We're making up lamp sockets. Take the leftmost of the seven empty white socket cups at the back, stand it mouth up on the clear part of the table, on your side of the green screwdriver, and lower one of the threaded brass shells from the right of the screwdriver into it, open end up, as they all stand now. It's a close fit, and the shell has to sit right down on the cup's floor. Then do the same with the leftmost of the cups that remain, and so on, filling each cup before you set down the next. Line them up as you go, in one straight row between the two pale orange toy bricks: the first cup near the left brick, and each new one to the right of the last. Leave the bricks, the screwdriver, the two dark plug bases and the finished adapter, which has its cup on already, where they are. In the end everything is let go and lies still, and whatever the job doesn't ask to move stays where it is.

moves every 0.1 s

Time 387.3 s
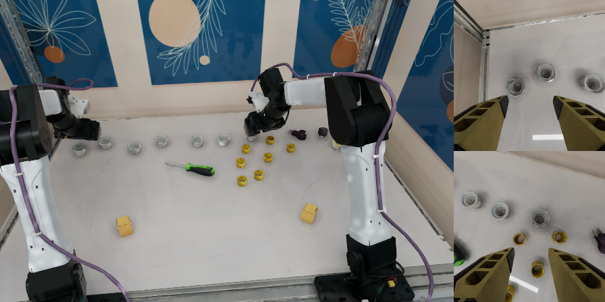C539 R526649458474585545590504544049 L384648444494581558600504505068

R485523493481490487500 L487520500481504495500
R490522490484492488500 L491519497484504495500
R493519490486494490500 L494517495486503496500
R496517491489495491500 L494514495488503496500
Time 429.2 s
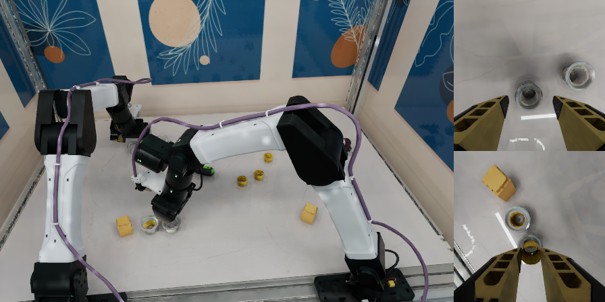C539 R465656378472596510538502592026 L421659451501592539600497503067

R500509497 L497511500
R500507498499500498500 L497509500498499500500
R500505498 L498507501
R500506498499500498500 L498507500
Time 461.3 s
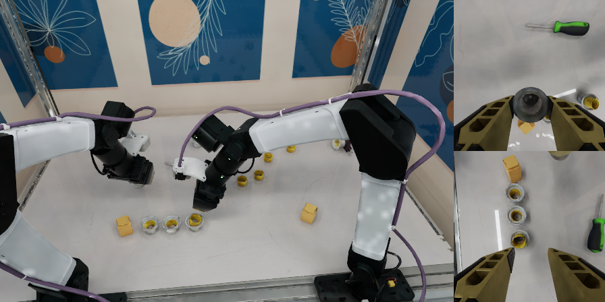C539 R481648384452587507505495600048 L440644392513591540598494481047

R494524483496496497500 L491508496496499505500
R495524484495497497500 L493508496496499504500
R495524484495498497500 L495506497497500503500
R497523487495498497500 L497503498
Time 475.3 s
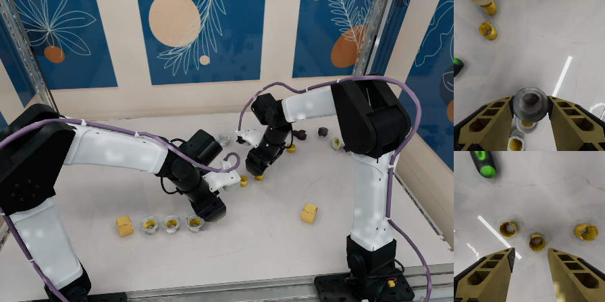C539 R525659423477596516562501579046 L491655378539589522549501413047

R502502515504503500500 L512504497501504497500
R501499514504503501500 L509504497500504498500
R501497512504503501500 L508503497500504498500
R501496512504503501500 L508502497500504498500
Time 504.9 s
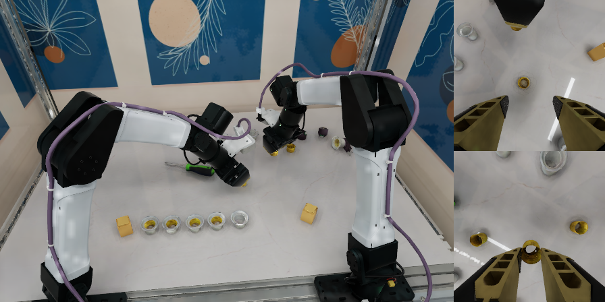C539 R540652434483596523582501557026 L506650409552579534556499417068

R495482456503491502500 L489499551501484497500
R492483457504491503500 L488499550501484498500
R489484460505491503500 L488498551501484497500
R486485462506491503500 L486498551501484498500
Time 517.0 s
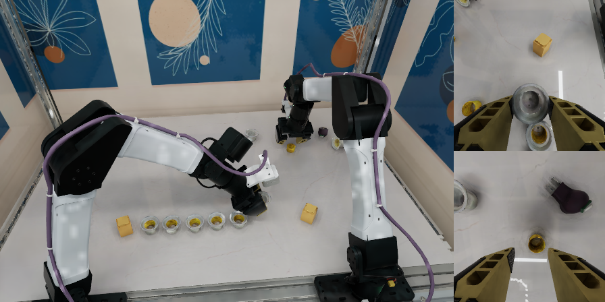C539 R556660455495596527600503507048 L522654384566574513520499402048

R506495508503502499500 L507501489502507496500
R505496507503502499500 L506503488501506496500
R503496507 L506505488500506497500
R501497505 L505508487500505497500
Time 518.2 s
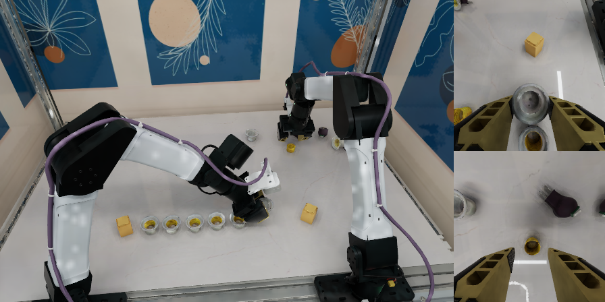C539 R558659457497595530600502505048 L523657381568572510515500401048

L502498498
hold
hold
hold
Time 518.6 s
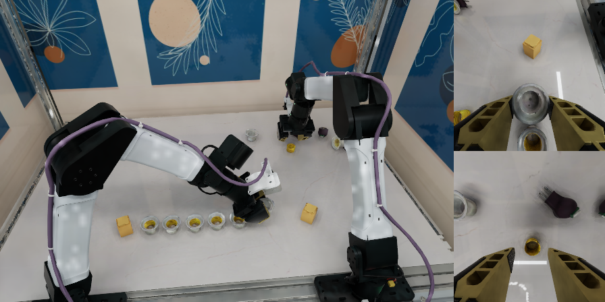C539 R558659457497595530600502505048 L524656380569571509514499401048

hold
R500508498497500500500 L497507499499499502500
R500513497496500499500 L495513498498499503500
R500513497496500499500 L495514498498499503500
R500511497497500499500 L496516498498499504500
R500507498498500500500 L497515499498499504500
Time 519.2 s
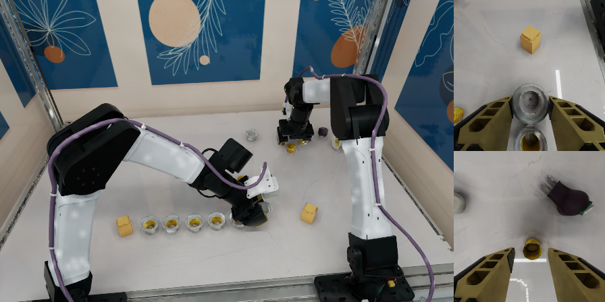C539 R558663456497596527600501505048 L523660379568573508514498401048

R500506498 L497514500498499503500
R500507498498500500500 L497511500498499503500
R500507497 L497510501499499503500
R500507497497500500500 L497511501499499503500
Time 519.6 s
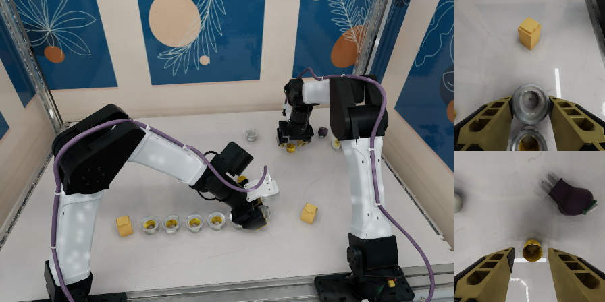C539 R558665456497596526600501505048 L522662379566575507514497401048

R500506497 L497512500498499503500
R500505497 L497511500498499503500
R500503498 L498509501
L498506501
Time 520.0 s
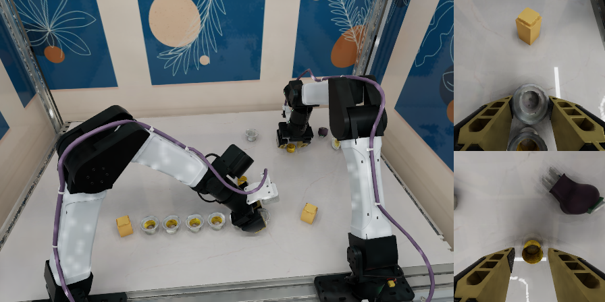C539 R558666456498597525600501505048 L522665378565576506514496401048

L498504501
L499503502
L498503502
L499503502
L499502502
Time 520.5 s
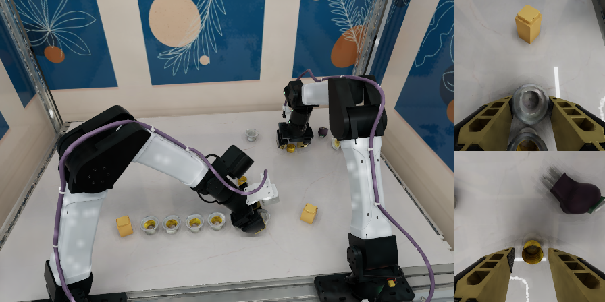C539 R558666456498597525600501505048 L522665378565576505514495401048

L499502502
L499500502
L499500502
L499499502
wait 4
R500500499500500500474 L500499501500500500521
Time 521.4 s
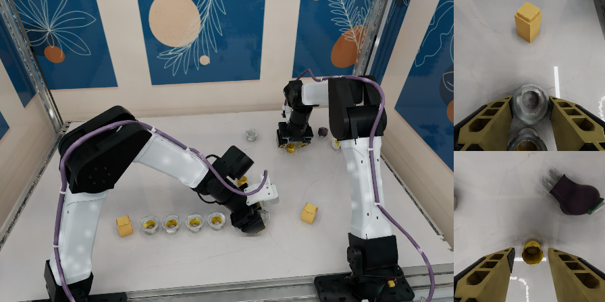C539 R558666456498597525600501505042 L521666378564576505514495401052

R500500499500500499474 L500499501500500500521
R501500499500500499486 L500499501500500500512
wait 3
R500494500501500500506 L501494500501500499500
R499488501502500500500 L502488501502500498500
R499476504505499501500 L504476502504500496500
R499463506508499501500 L505464505506500493500
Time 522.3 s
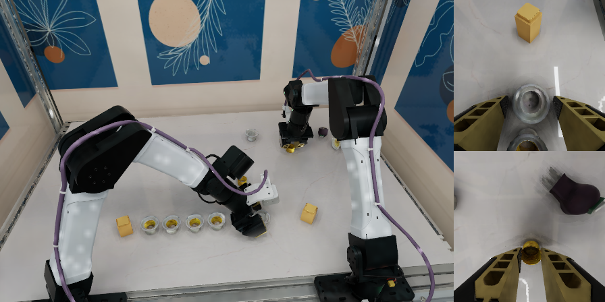C539 R558666456498597525600501505026 L522665378565576505514495401068

R495451501508496501500 L496455508506494495500
R492440495508492502500 L488450510505489497500
R487437484508489502500 L473459510503483501500
R483443475507487501500 L461474510500480504500
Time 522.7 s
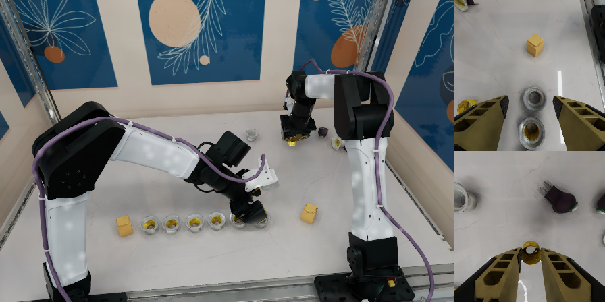C539 R558655454497596529600501508026 L520652381567573514521500402068

R480458464505486501500 L450490509497477507500
R476473456502484501500 L443500509495475509500
R475483453501484501500 L442501508495475509500
R475485454502484502500 L444499508496475507500
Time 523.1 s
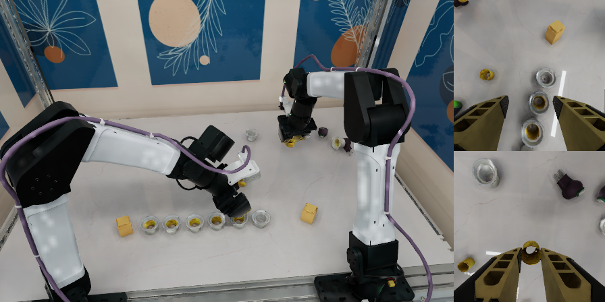C539 R553650442495596527598500519026 L506650383558578525541499409068

R475484457504484503500 L444496508496475507500
R474483461506485504500 L444497508496475506500
R473482465508485505500 L444498507495475506500
R472483467508485505500 L444499505495475507500
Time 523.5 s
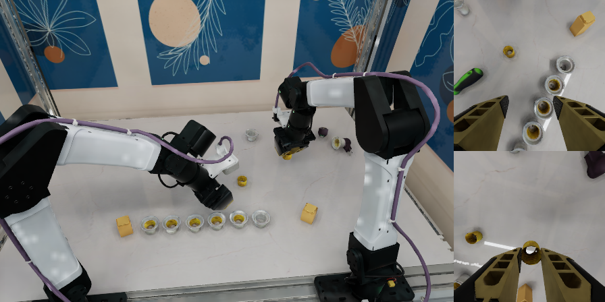C539 R548649427492597524595500531026 L492648386548581533560498420068

R472483467508485505500 L444500504494476507500
R472484466508485505500 L444500503494476506500
R473486465508485505500 L442501503494476506500
R473486464507485506500 L442502501493476506500
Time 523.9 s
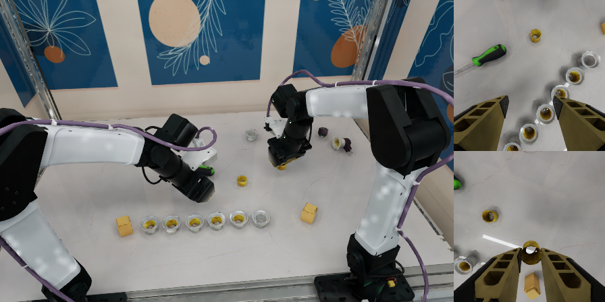C539 R542648415489596524591500542026 L478647389536585538576497435068

R473487465507485506500 L443503500493476506500
R473488465507485506500 L444504499493476506500
R473489464506485506500 L449507498494479505500
R474489463506486506500 L453509497494481504500
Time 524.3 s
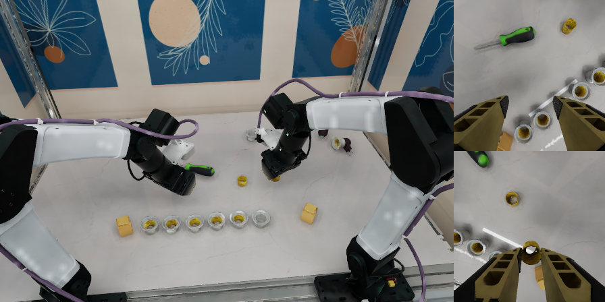C539 R535647403485596524584500554026 L464648391525589539588496453068

R475491463506487506500 L462509495496487503500
R476493461505487506500 L470508495498492503500
R479499465505489506500 L480505493499496502500
R482503472505491506500 L487502494500497502500
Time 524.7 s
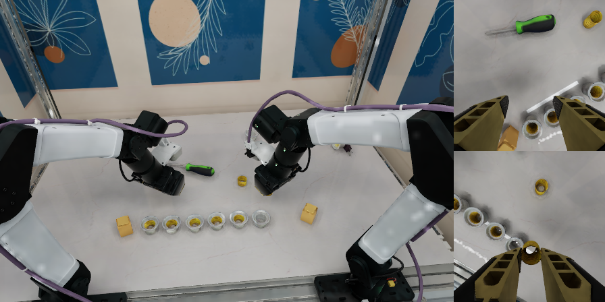C539 R529648390481596522576501565026 L458650392521590538592496460068

R485505479505493505500 L491500494
R486505487505495506500 L492500494
R487504493506496506500 L492500494
R489503497506497507500 L492500494
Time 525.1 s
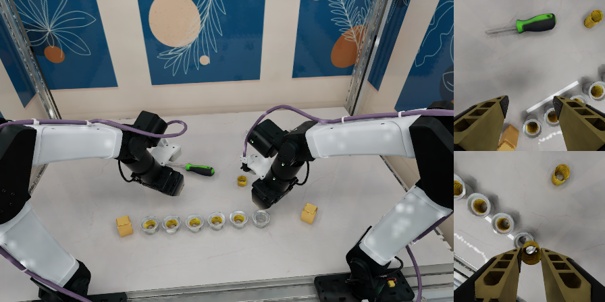C539 R527652384480596519572501570026 L457650391521590538592496461068

R489501499506497507500 L493500495
R489499500506497507500 L494501497
R489496500506498506500 L496501498
R490498499505498506500 L497501499
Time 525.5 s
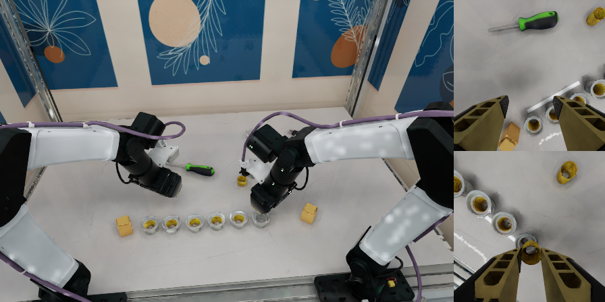C539 R526654383478596520571501571026 L456650390519590539592497461068

R491499499505499506500
R492502498505499505500
R492499499505499505500
R492497502505499505500
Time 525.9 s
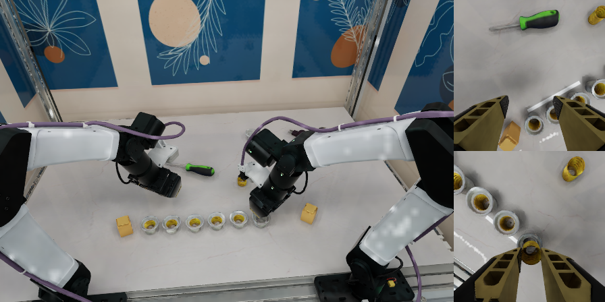C539 R525656382478596520570502571026 L455650390519590539592497462068

R494495504505499505500
R494495503505499505500
R495496503505499504500
R495496502504499504500
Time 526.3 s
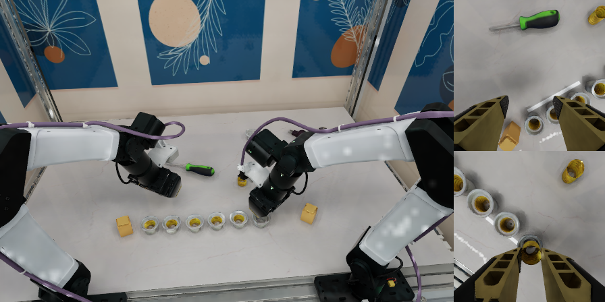C539 R525656382477595520570502571026 L455650390519590539592497462068

R495495502504499504500
R496494502504499503500
R497496502503500502500
hold
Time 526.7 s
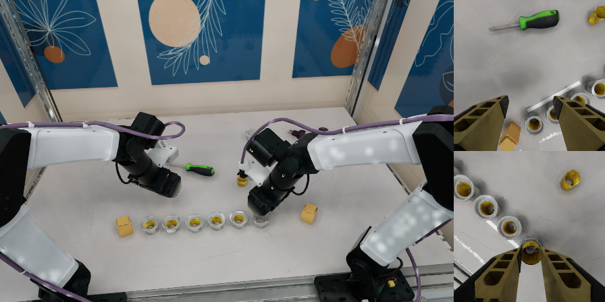C539 R523655383473593524570502572026 L455650390519590539592497462068

hold
hold
hold
hold
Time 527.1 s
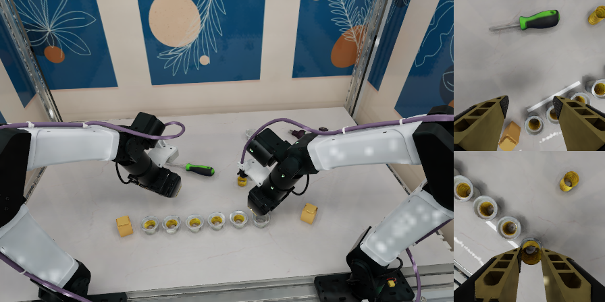C539 R524655383474593524570501571026 L455650390519590539592497462068

hold
R502507498497500498500
R503512497496500496500
R504515496495500495500
R504517496494500495500
R504516496495500495500
R504515496495500495500
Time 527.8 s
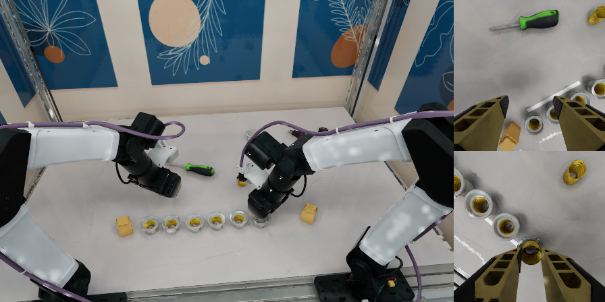C539 R524658382477595521570501571026 L455650390519590539592497462068

R504515496495500495500
R504514496495500496500
R504513496495500496500
R503510497496500497500
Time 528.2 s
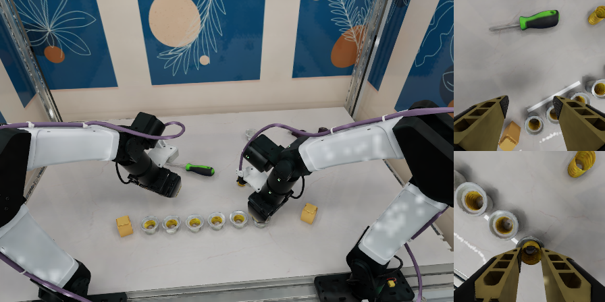C539 R525660382479596519570501571026 L455650390519590539592497462068

R503509497496500497500
R502507497497500498500
R502507497497500498500
R502507497497500498500
R502507497497500498500
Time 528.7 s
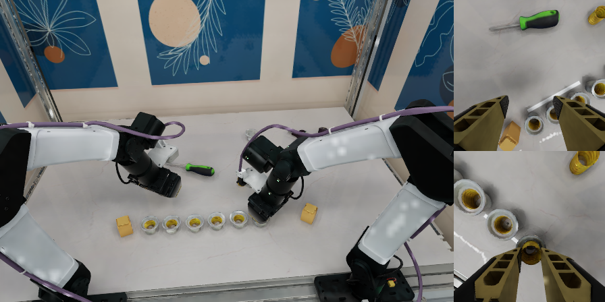C539 R525661382480596518570501571026 L455650390519590539592497462068

R502506498497500498500
R501503498
hold
hold
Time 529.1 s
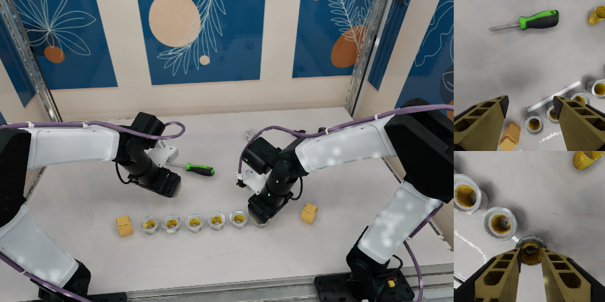C539 R526662381482597517570501571026 L455650390519590539592497462068

hold
R501500499500500500514
R501500499499500500510
R502501498499500499506
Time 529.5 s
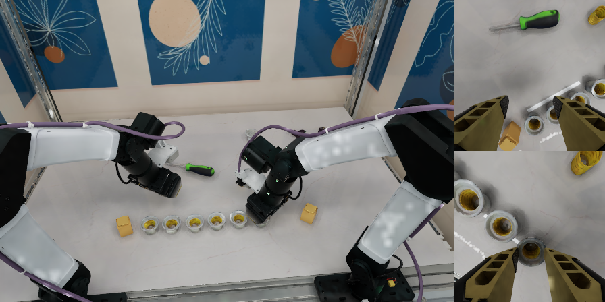C539 R525661382480596518570501571037 L455650390519590539592497462068

R504502496
R503502496
R503502498
R501496499501500501500
R500491500502500503500
R498482507503501504500
R496473514504502505500
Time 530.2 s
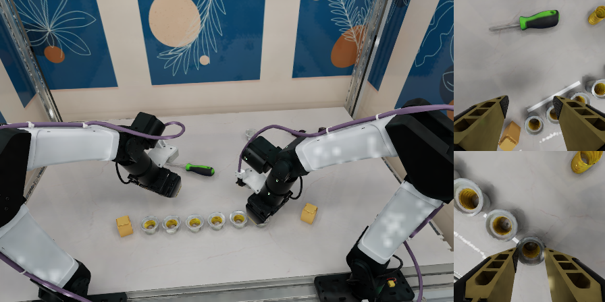C539 R525661382481596518570501571037 L455650390519590539592497462068

R494471528505504506507
R490469541506505507507
R490474549506505507509
R491484548504503504506
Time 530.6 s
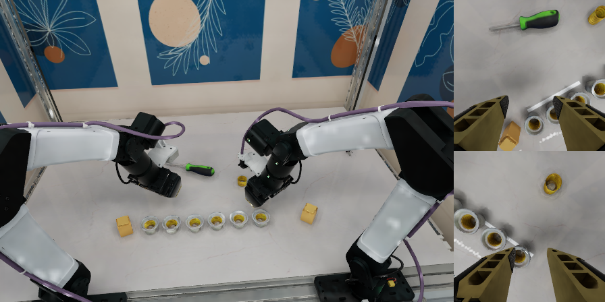C539 R526656392480595522576501565046 L455650390519590539592497462068

R493490546503503503508
R493489546504502504506
R492487548505502505508
R492486550506503505505
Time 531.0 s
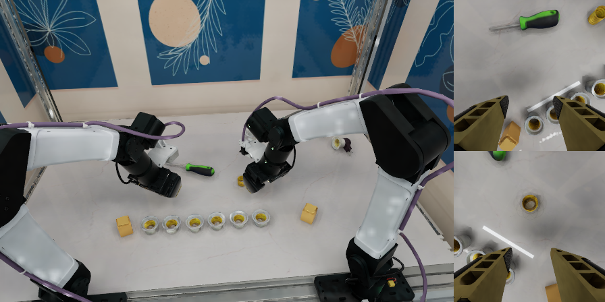C539 R526656405482596523581501559056 L455650390519590539592497462068

R490486552506503505508
R491486552506503505506
R491486552506503505508
R493487552506503504505
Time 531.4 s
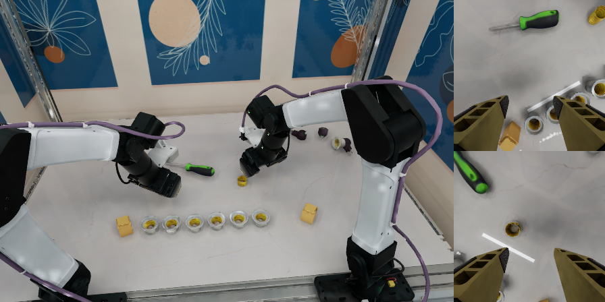C539 R526655419482595527584501554066 L455650390519590539592497462068

R493487551505503504500
R494488550505503504500
R495489549504503503500
R496489548504503503500
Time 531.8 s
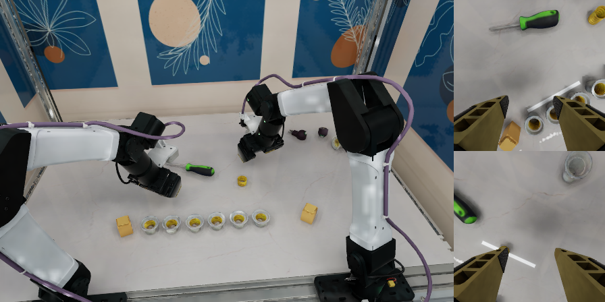C539 R525654434482594530587501548067 L455650390519590539592497462068

R496489548504504503500
R498490547504504503500
R498491547504505503500
R499492548503505502500
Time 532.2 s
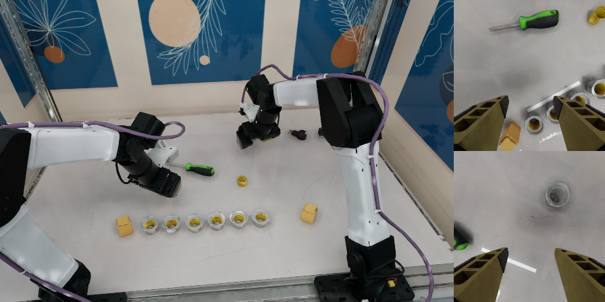C539 R524653448483593534590501544067 L455650390519590539592497462068

R499495547503506502500
R499497547503506502500
R501500542503507502500
R502502538503506501500
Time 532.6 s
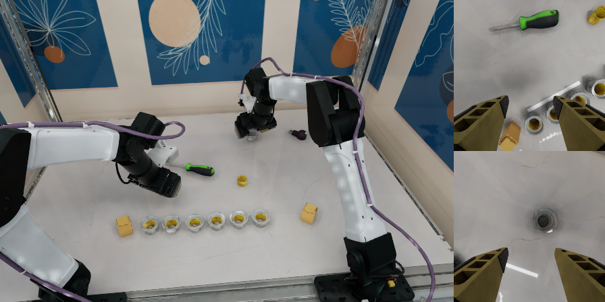C539 R523655461483592536592501539067 L455650390519590539592497462068

R503502532502506501500
R503501528502505501500
R503500524503504501500
R504500520503504500500
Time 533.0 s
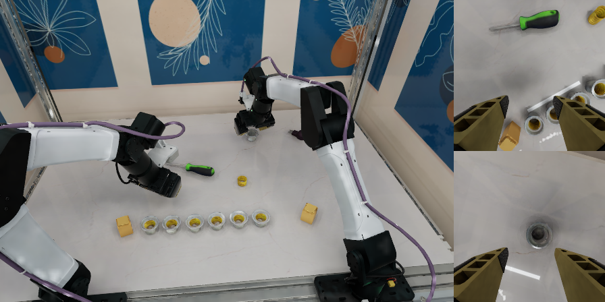C539 R523657468484592537593502536067 L455650390519590539592497462068

R504499518503503500500
R503498518503503500500
R503497516503503500500
R504497515503502500500
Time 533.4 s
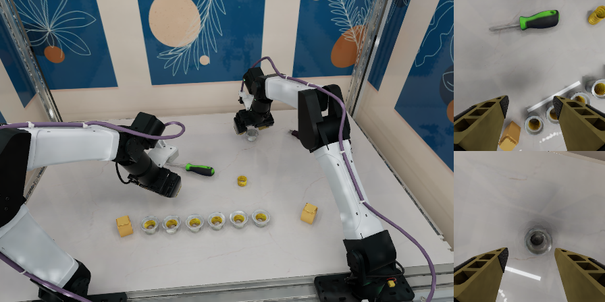C539 R523658470484592537594503535067 L455650390519590539592497462068

R504498515503502500500
R504498517503502500500
R504498516503502500500
R504497512503501500500
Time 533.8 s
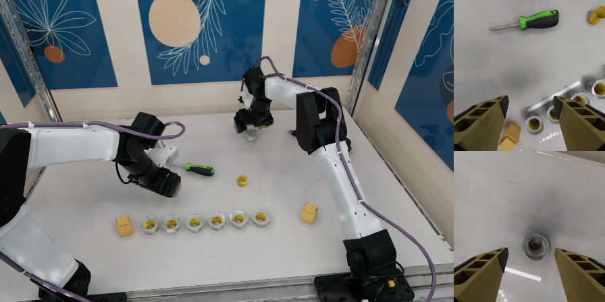C539 R523659472484592537594503534067 L455650390519590539592497462068

R504496509503501500500
R503495509503501500500
R504495509503501500500
R504495509503501500500
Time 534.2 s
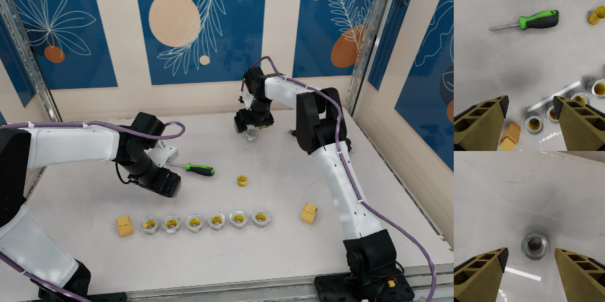C539 R523659473484592537594503534067 L455650390519590539592497462068

R503495508503501500500
R502497506
R500499504
R499500503
